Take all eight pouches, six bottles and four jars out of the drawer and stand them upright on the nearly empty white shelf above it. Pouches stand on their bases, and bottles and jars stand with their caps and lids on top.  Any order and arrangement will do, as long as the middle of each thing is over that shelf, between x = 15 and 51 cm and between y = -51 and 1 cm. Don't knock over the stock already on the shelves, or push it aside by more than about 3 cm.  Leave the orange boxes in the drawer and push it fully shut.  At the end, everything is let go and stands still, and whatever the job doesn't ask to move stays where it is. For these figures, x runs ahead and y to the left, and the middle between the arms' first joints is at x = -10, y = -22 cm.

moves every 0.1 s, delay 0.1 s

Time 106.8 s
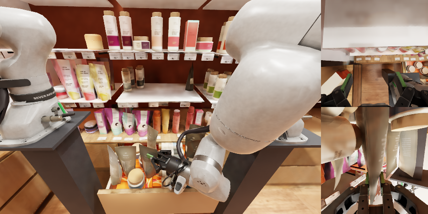C528 R487622353418512556443495418023e556495303 L326476390500587549600498503091e404465281

R502500502500500500477
R502500502500500500477
R501500501
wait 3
R501491501
R501482501
R499467491
R495453481
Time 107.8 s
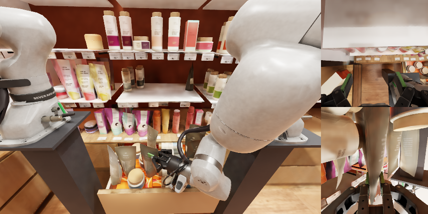C528 R489620354418513556443495418023e556492303 L326476390500587549600498503091e404465281

R494439468500501501490
R495430457500502501490
R503429463501506501490
R511430474501510500490
